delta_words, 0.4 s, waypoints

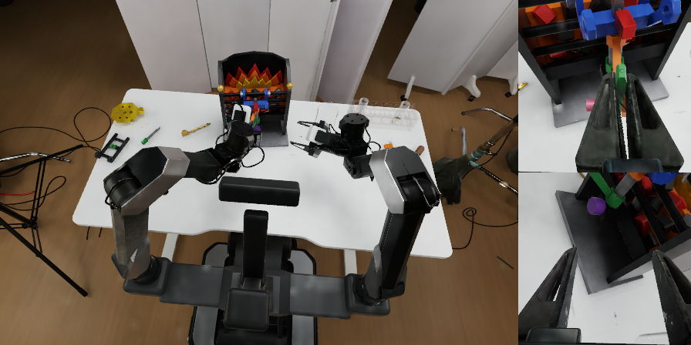R 127 721 555, -80 28 53, 33 -54 78, 58. L -25 690 566, 23 33 92, 97 -2 -24, 9. Camera 902, 1 87 50, 100 -1 0

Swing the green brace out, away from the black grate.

R tipaway 0 open 1 L right 14 near 3 ccw 10 close 1
